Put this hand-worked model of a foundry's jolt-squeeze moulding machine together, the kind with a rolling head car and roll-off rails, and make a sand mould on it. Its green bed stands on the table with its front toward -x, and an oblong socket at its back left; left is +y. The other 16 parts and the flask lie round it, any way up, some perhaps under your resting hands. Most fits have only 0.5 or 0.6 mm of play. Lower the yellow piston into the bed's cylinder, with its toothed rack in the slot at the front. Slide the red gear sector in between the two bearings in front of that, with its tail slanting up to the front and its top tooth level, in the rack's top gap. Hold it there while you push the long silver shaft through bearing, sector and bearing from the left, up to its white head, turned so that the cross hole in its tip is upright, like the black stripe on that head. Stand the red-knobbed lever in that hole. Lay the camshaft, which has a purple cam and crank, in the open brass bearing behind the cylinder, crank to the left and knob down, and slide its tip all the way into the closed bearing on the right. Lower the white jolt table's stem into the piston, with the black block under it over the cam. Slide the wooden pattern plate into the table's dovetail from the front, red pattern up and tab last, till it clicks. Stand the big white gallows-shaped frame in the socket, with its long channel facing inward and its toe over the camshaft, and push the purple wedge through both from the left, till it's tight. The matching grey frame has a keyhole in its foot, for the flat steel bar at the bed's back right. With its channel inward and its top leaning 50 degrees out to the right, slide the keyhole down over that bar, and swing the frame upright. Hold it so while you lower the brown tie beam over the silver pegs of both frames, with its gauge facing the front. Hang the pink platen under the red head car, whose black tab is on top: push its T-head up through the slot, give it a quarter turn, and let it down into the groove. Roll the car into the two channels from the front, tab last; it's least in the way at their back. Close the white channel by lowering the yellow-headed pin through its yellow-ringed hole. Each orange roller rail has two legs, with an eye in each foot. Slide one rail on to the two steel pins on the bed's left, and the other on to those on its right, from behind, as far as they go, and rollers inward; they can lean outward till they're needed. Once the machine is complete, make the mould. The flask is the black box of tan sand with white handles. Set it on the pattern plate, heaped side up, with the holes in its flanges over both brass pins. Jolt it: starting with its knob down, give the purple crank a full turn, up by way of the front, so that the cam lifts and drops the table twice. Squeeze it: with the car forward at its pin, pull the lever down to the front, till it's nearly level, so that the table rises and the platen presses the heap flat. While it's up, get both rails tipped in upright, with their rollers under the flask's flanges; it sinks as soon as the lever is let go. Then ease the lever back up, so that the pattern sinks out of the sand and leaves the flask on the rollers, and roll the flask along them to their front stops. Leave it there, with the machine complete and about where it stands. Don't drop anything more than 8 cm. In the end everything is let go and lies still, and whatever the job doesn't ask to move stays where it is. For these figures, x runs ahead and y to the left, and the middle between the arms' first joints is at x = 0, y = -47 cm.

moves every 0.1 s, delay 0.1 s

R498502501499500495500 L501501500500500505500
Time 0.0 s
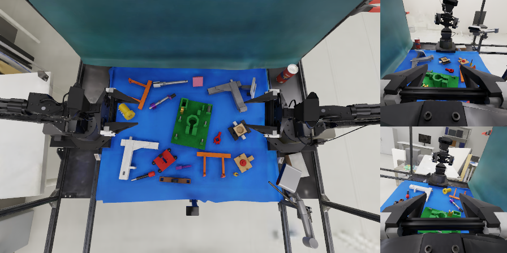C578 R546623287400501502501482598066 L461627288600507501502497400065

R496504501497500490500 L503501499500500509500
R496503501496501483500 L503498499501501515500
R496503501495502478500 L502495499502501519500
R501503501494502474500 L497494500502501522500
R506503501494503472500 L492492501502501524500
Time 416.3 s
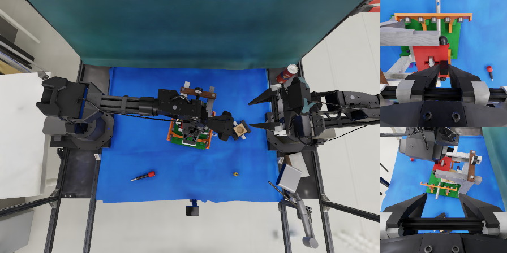C578 R551627287419559502501498600064 L505654281499600500480499402015

L502500515
L503500518
L503501520
L504500524
L504500527
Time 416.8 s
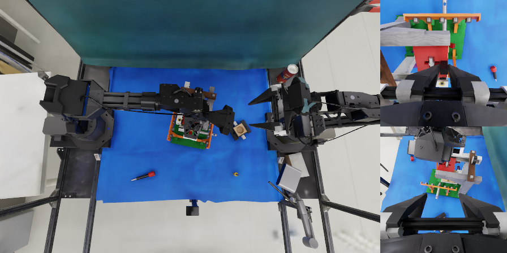C578 R551627287419559502501498600064 L506654287498600500480499402015

L504500528
L504501528
L503500520
L503500518
L503500515
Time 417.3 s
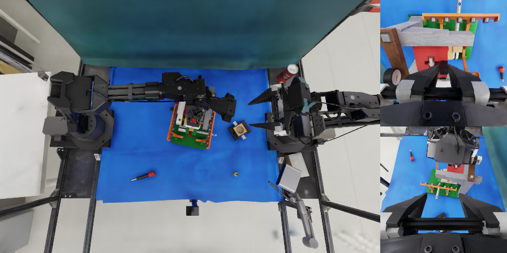C578 R551627287419559502501498600064 L508654296498600499481499402015

L503500514
L502500512
L502500511
L502500511
L502500512
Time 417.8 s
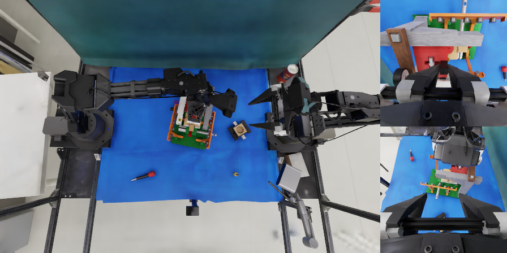C578 R551627287419559502501498600064 L509654299498600499481499402015

L502499513
L502500512
L502500509
L501500507
L501500504
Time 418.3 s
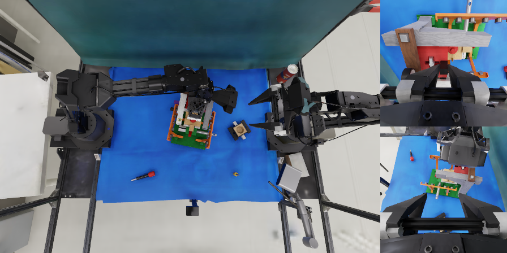C578 R551627287419559502501498600064 L509654302498600499481499402015

L501500504
L500501504
L500500504
L500500504
L501500503
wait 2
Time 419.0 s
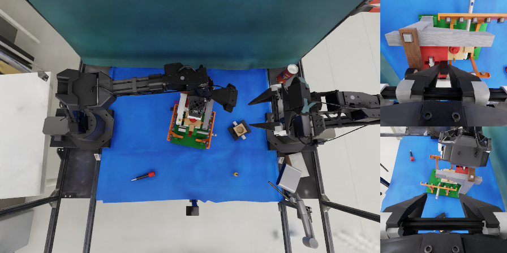C578 R551627287419559502501498600064 L509654303498600500481500402015

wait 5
L500500500500500500514
L501500500500500500512
L501500500500500500509
hold
L498502500
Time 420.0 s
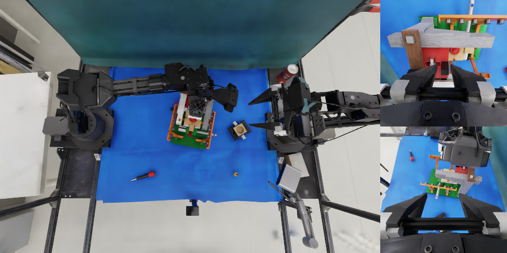C578 R551627287419559502501498600064 L510654303499600500481500402026

hold
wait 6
R502513498496502496462 L500489500
R504525496493503492462 L501480499
R508547492489505484475 L499465497501499497500
R512561488485507479494 L496456494501499494500
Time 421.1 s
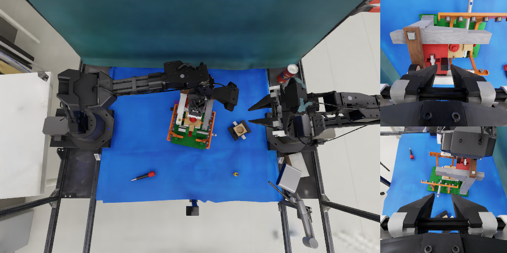C578 R552631287422563501504503600030 L509650303498600500481499402026

R520570485483509475500 L486450491502498488500
R525573485484511473500 L480443486502497481500
R532571482484513471500 L473450484502497479500
R535569480484515469500 L469459484501497480500
R532559473485516467500 L466468485501497480500
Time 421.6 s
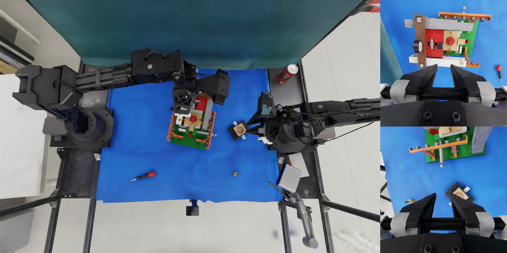C578 R561660281450586494528523593027 L501631300518598502486505401026

R528549468486516466500 L465473486500497480500
R514533463490513469500 L463480487499497481500
R500518461493510474500 L461486487499497481500
R486507455495507480500 L460492486499498481500
R480503452496506482500 L461498487498498482500
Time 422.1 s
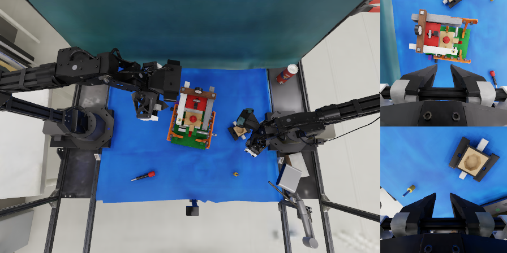C578 R566676265493598484561517578027 L482619294549587504494508400026

R478504447497505484500 L461504489498498482500
R478507445499504485500 L462509489497498483500
R484508449500503487500 L463515490497498483500
R489509454500502489500 L464519490496498483500
R494506466500502492500 L471521492496499486500
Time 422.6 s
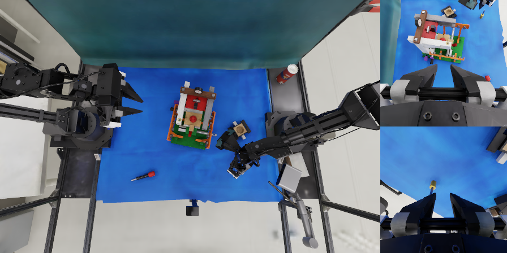C578 R557681243514597482569504572027 L462621290572569503500504400026

R497504474500501494500 L477522493497500489500
R500500486500500497500 L486520495498500492500
R502498493 L492517496498500495500
R502496497 L498513497
R503496498 L502510498
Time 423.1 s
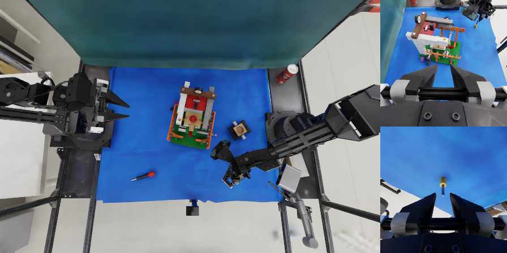C578 R555683237519597482570500571027 L453626288582557501501501400026

R503495497 L505508499
R502496498 L505508499
R502496498 L506507499
R500496499 L506507499
R500496499 L504507499
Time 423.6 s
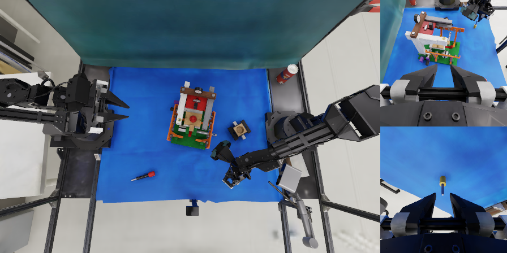C578 R556682237519596482570499572027 L454627288582558501501500400026

R500497499 L503503500
L501502499
hold
hold
hold
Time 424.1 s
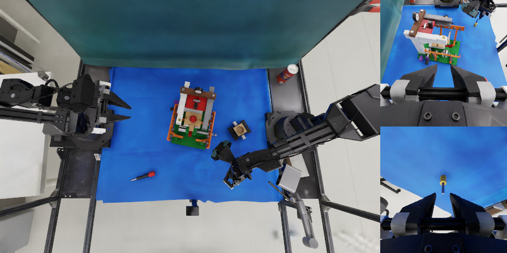C578 R556682237519597482570500572027 L454628288581559501501500400026

hold
R502508498500501500500
R504514497
R505517498500502499500
R507519499501502498500
R508519500501502498500
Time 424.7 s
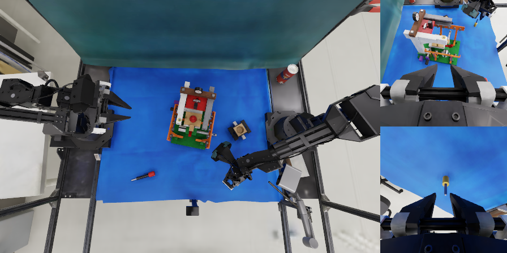C578 R556684235516597480571502570027 L454628288581559501501501400026

R508518499501501498500
R507516500501501497500
R507516501502501497500
R507516501502501497500
R506513502
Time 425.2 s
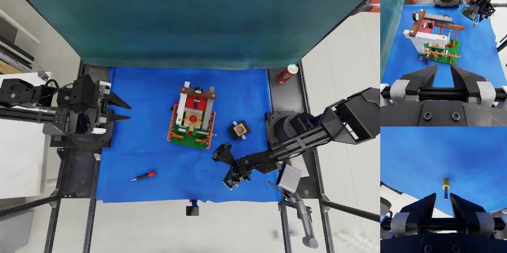C578 R556688234516597480572502569027 L454628288581559501501501400026

R507511502
R506511502501501498500
R506510502
R506509502
R506508503
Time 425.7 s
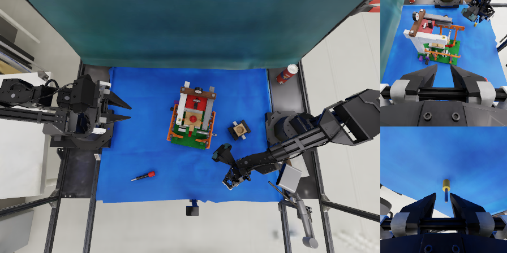C578 R557690234516597480573502569027 L454628288581559501501500400026

R506508503
R506508503
R506508503
R504505502
R503503502
hold
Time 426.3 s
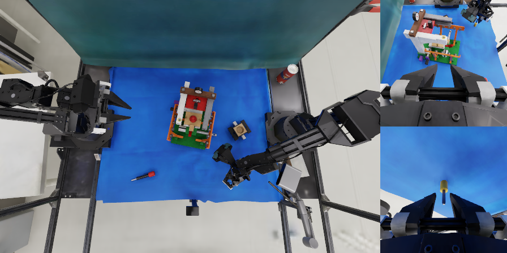C578 R558691234518596481573500569027 L454628288581559501501500400026

hold
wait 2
R500501500500500500473
R500500500500500500473
R500500500500500500486
R500500500500500500495
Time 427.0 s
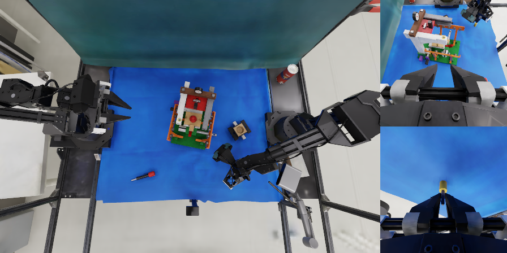C578 R558692234518596481573500569006 L454628288581559501501500400026

R500500500500500500495
R500500500500500500495
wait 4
R500487501 L507491496496499500509
R500475501 L514481491492499500509
R484459499497495508495 L525468483486499500505
R467450496494491516495 L532458478481499499500
R452445497493486524495 L537452474478499499500
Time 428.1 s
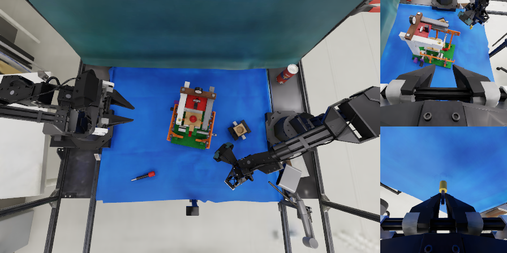C578 R556682234514597480569505572006 L461620283580559494503486401034

R443444501493484528495 L540451472477499500500
R440441503494482531495 L541451469477500501500
R440439506495483533495 L541451467477500501500
R444435508497484533495 L541452465477501501500
R447432511499485533495 L541454463477502502500
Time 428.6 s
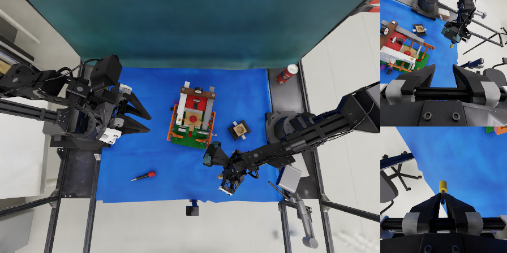C578 R536663235485595473541531586006 L478603272579557477506455411034

R451429513502485534495 L535461467480502502500
R453426516503486534495 L528465471483502501500
R458423518505487534495 L519473478487502500500
R462421520506489533495 L513477483490502499500
R467419522508490533495 L505483491495502499500
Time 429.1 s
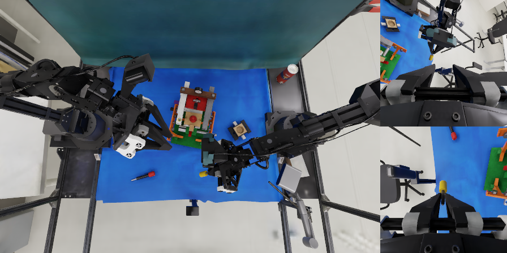C578 R516635241448580469499535594006 L493591259575553460509433427034

R471417523510491533495 L499487494498502498500
R477415525511492533495 L496487497499501497500
R481414526512493533495 L496489497
R487423524511495528495 L496489497
R491431522510497525495 L496489498
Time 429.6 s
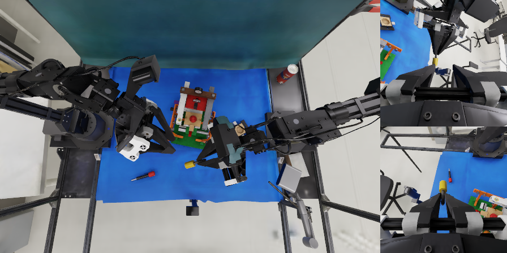C578 R507609250425560472476514596006 L494591258575553459508432428034

R495445518508499519495 L497489499
R497455514506500515495 L497491500
R498468509503500510495 L497494499
R499476506500500507495 L498497500
R499481505499501506495
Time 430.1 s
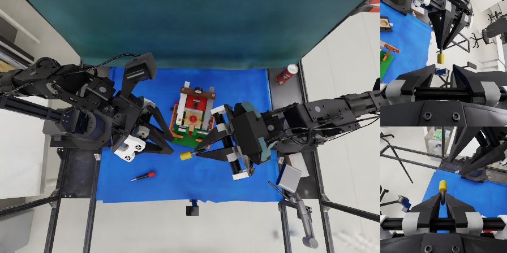C578 R506595254416549475471499596006 L493588258576551458507431428034

R500483504499501505495
R500484503499501505495
R500485503499500504495
R499487503499500503495
R499491502
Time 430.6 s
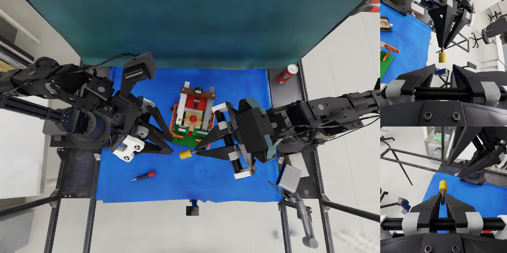C578 R505592255414545475471499596006 L493588258576550458506431428034

R500496501
hold
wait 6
L507505496
L511507494
L513510493
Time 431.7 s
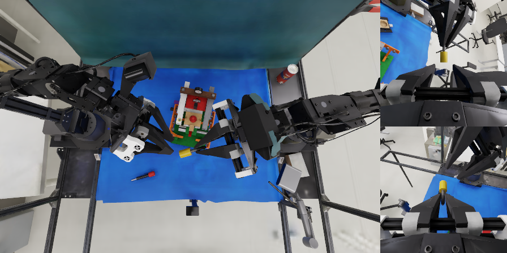C578 R505591255414544475471499596006 L494588257576550458506431428034

L512510492
L512509494499500501500
L511509495
L510508496
L509507495
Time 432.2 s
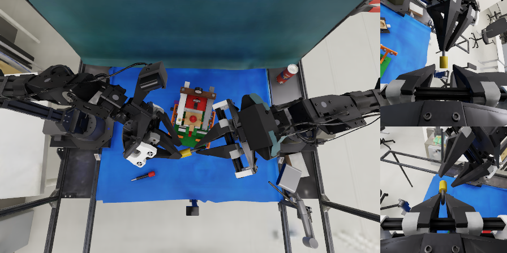C578 R505591255414545475471499596006 L498591255576550458506431428034

L509508494
L507506496
L505505496
L505505497
L505505497
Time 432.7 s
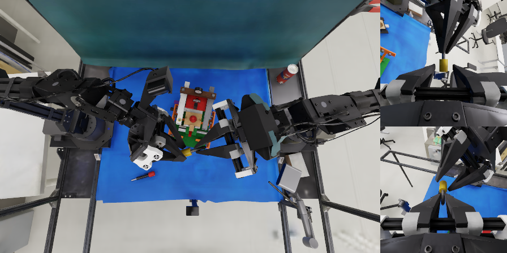C578 R505591255414545475471499596006 L500592254576550458506431428034

L503504497
L502503498
L502502499
L502502499
L502503499
L502503499
hold
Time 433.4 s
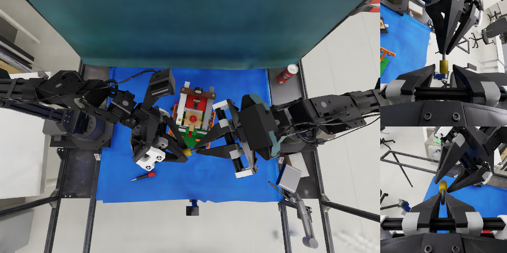C578 R505591255414545475471499596006 L501593254575550458506430429034

hold
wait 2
L500500500500500501466
L500500500500500501466
L500501500500500501480
L500500499500500500485
